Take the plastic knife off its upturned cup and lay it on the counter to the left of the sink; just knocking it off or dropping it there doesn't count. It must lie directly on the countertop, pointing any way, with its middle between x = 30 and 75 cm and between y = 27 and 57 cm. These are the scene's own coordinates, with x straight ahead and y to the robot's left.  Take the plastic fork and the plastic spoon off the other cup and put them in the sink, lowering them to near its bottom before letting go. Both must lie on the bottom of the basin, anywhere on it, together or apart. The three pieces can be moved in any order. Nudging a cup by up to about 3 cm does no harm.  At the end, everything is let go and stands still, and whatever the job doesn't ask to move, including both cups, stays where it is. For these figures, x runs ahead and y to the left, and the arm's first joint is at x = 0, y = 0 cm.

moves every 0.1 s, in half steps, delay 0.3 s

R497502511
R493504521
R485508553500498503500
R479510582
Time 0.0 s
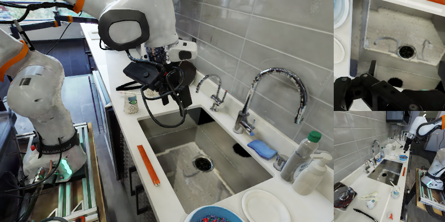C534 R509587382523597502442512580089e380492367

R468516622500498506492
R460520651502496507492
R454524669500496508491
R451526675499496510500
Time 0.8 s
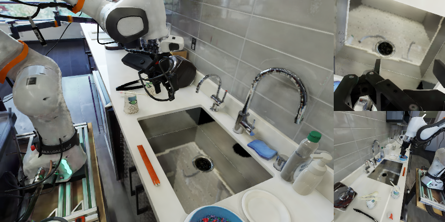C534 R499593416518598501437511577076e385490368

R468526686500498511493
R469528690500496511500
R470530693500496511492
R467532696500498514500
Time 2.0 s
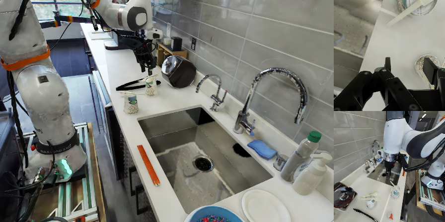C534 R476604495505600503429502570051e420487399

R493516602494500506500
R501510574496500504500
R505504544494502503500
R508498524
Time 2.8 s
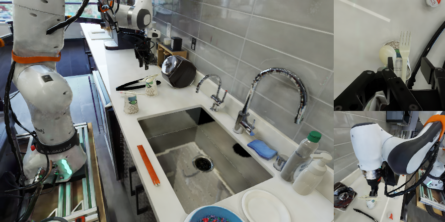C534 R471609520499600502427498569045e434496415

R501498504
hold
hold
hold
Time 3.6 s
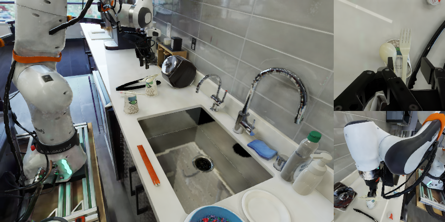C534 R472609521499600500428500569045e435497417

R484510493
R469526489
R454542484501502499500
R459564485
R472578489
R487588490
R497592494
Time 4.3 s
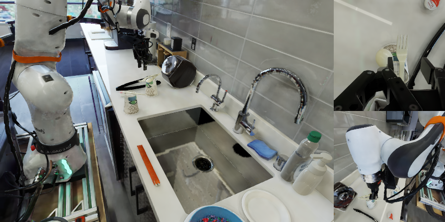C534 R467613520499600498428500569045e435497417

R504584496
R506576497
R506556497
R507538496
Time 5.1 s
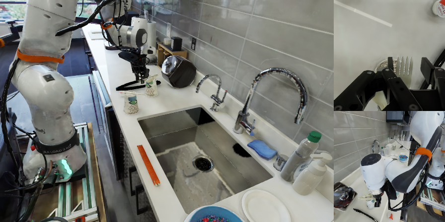C534 R465632519499600498428500570045e439502423

R504504496503502497460
R503504494503500497460
R501502493501500499460
R500500494501500499468
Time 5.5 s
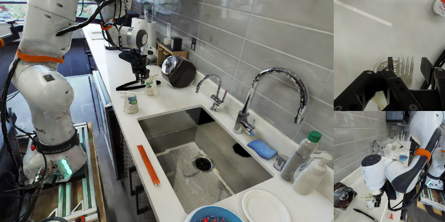C534 R466633519499600499428500570042e440502423

R500496494500500500477
R500496494500500500478
R497484492500500500478
R494474489
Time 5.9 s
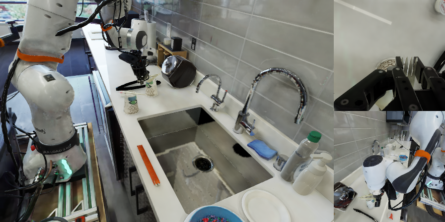C534 R466633519500600500428500570023e439502423

R493442487
R491416486
R490412487
R486420489
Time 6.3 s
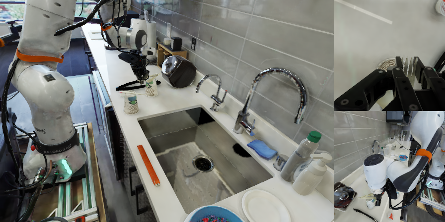C534 R466631518501600501428500570023e438501422

R484448490497498506490
R484474490497498509490
R486494492496498510490
R486502495496498510490
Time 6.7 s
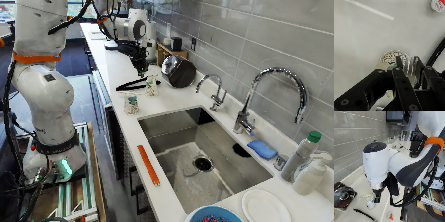C534 R467619518504600501429502571023e434497418

R487502496497498509490
R489500497497498509490
R490500499497498509490
R496498501499498507490
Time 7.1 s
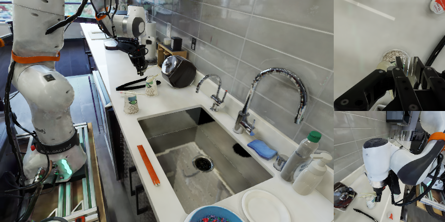C534 R466618517503600500429502571023e433496416

R499498504
R502498507
R502498507
R502500507
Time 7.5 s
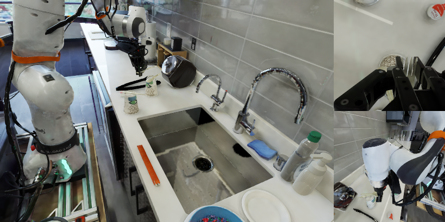C534 R465618516500600500429500570023e433496416

R500502506
R501504504
R500504503
R500504503
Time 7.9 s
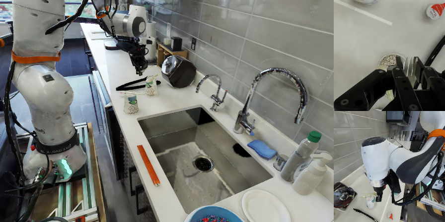C534 R465618516500600500429500570023e433496416

hold
hold
hold
hold
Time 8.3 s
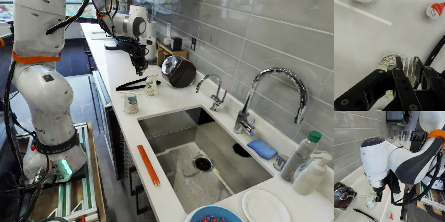C534 R465618517499600500429500570023e434496416

hold
R507500490
R512500479
R530500451500502500490
R545500424500504500490
R567498384499506499490
R582494354499508499490
R592492336500510497490
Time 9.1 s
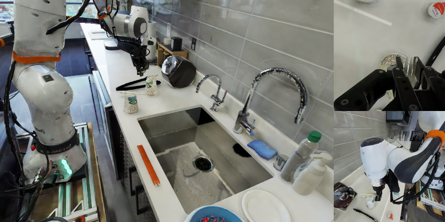C534 R468619514498600499429499571023e434496415

R593492326503510497490
R592500324503510497490
R589510324503510497490
R585532332503510497490
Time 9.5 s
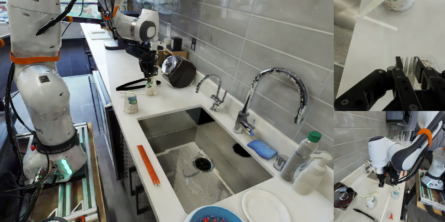C534 R482620494496600497432500574023e434493408

R582548340503510497490
R575576353503510497490
R571596363503510497490
R560626386501510499490
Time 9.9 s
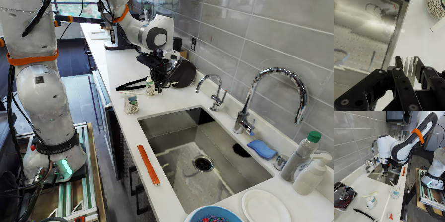C534 R497623470495600496436500577023e434491401

R553650401501510499490
R544670426499508499490
R537684441499508499490
R528690460497506497490
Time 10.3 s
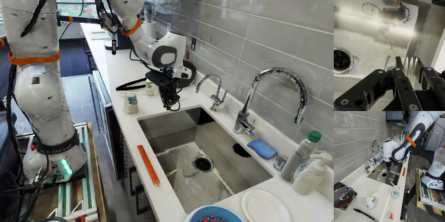C534 R507638451494600497442499581023e442494401

R525690477497506497490
R524678490497506497490
R521668498497508497490
R520646502497508494490
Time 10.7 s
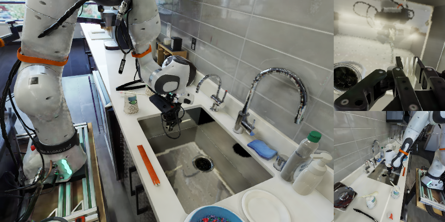C534 R510664443491600497445498584023e458506407

R517628505497506494490
R517604505497506494490
R517584505498504493490
R520558502498504493490
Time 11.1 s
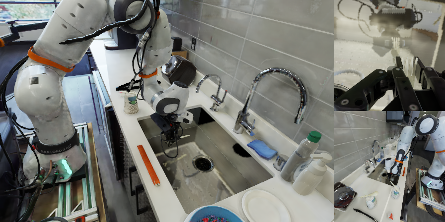C534 R510684442489599496448498586023e470520413

R518540501498502493490
R517522500498502493490
R514510500497502492490
R511502500497502492516
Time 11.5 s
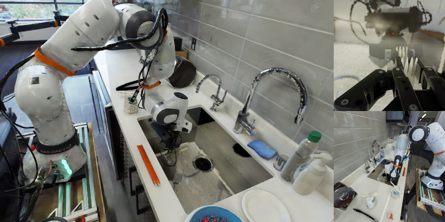C534 R510698443489599496450498587023e476531416

R510498498498502493516
R508496497498500493516
R508498497498500493508
R507498496498500493500
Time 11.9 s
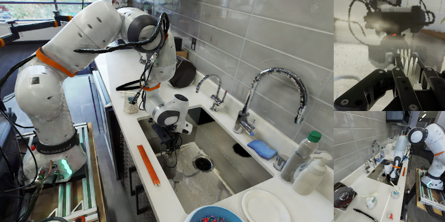C534 R511699443489599496450498587030e476533417

R504498496500500494500
R503498497
R500498494
R497498494
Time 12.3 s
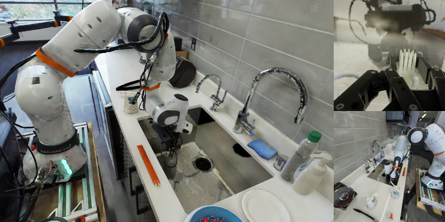C534 R512699443490599496451499587038e476533417

R496498496
R494498497
R496498499
hold
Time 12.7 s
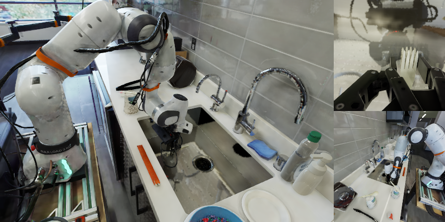C534 R512699443492600496451500587038e476533417

hold
R501496499
R500496500
R500484500
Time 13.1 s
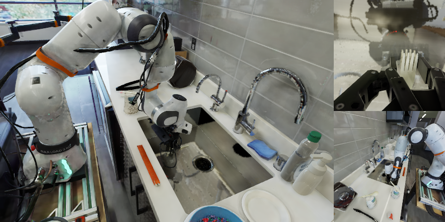C534 R512699442492600496451500587038e476532417

R501474501
R500440500
R499410499
R494366497499496501500
R490332496499490501500
R484306496500484503500
R480292498500480503500
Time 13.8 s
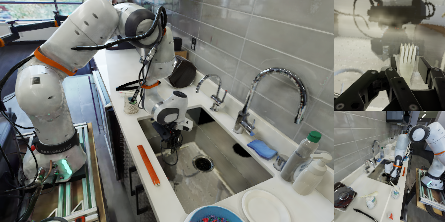C534 R514691443494600497450500587038e472525415

R473290505500478503500
R472292512501478504500
R467302529501476504500
R464312546503476503500
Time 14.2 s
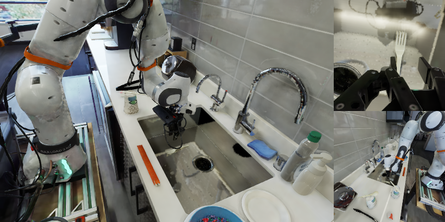C534 R515664445496600496445501584038e460508409

R460330576503478503500
R455346598504478504500
R453370627504478504500
R453390649504478507500
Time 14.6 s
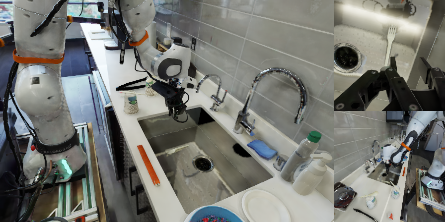C534 R513636452498600496437502577038e444495402

R454418669504480507500
R454440680504482507500
R457466689504482507500
R460486692502482507500
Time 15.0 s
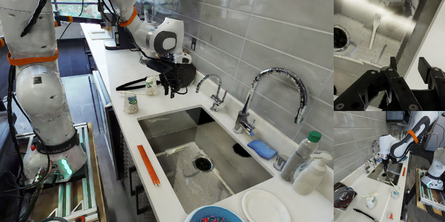C534 R506618471501600497428503570038e435491401

R465502694500482508500
R470510696499482507500
R474512694499482507500
R477512691499482504500
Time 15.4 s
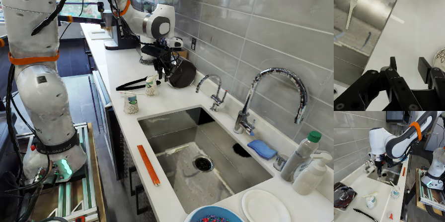C534 R498612497501600500422501563038e436494409

R482512669499484504500
R486510647499486504500
R492510609497490506500
R497506581497494506500
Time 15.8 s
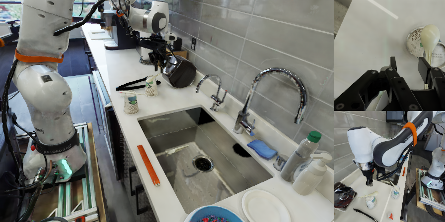C534 R492612522502600500417501555038e442502421

R504504551497496506500
R505502532497498506500
R503502520
R503500514
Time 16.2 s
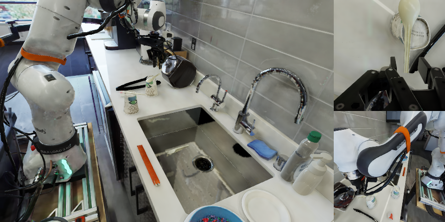C534 R490613535502600500414501552038e444509429

R500500511
R497500511
R499500513
R499500510
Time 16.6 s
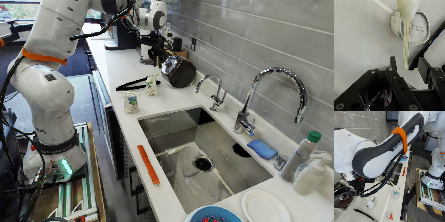C534 R491614536502600500415501552038e445511430

R502500507
hold
hold
hold
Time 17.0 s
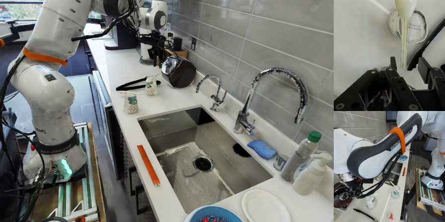C534 R491614537500600499415501552038e446512431

R499498496
R499500496
R499500496
R499500496
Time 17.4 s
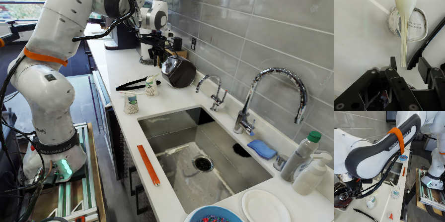C534 R491614538500600499414500551038e447513432

R499500496
R497500497
R497500497
R497508506
R500518514500498500500
R503544523
R506570531501496499500
R509584531
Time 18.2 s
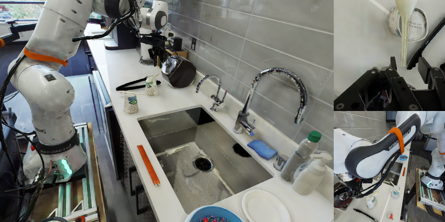C534 R491614538500600499414500551038e447514432

R510590530
R509570522
R509550517
R509524514503500494500
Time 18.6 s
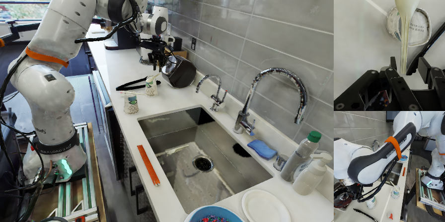C534 R490624539498600498413499550038e449517434

R510508513503500494500
R510502513503500494500
R512500514503500494500
R512502514503500494462
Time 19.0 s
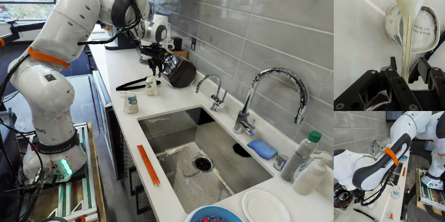C534 R490630539497600498413498550038e450520436

R512502514503500494462
R510504510503500494466
R507504507501500496476
R504504504500500497486
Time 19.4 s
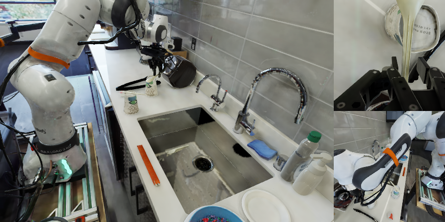C534 R490630540498600499413498550025e450520436

R503504503500500497490
R503494500500500497490
R500486497500500497490
R497460494
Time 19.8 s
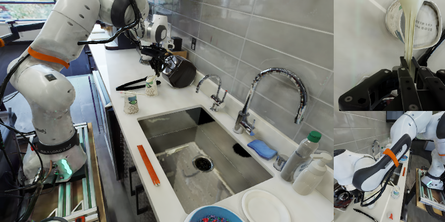C534 R491630540499600500413499549011e449520437

R497436492
R497428489
R493430485
R490450482
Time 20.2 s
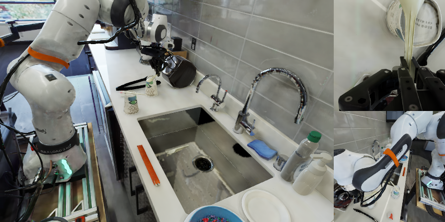C534 R491628541500600501413500549011e449519436

R487470482496502504490
R486486483494502506490
R486492483496502507490
R486492486496502507490
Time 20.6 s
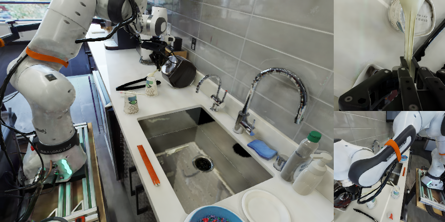C534 R492620541502600502413501549011e448517435

R486492486497502506490
R486492489497502506490
R489490492
R491492494
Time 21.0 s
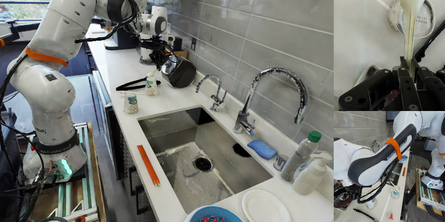C534 R492620540502600500413501549011e447516434

R494496497
hold
hold
R500504497
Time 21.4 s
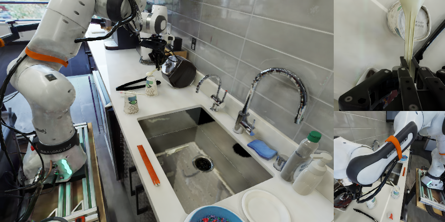C534 R491619540500600499413500550011e447516434

R500504497
R500504497
hold
hold
hold
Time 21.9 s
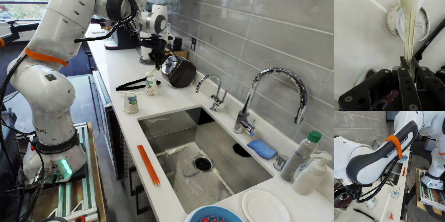C534 R491619539500600499413500550011e447515434

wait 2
R506500491
R510500479501502499490
R520498444501506499490
R528498416501510499490
R539496373501514499490
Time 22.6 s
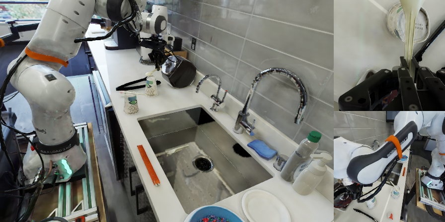C534 R491619538499600499413500550011e447514433

R545494341503516497490
R550492315503518497490
R552490302503520497490
R547488298501522496490
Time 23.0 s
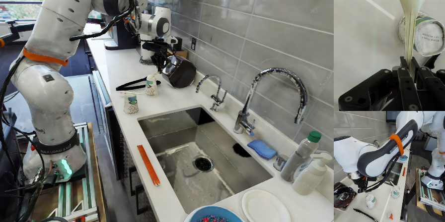C534 R495620528499600499416499554011e447510427

R545488301503522494490
R543494305503520494490
R542500310504520496490
R545518315504520496490
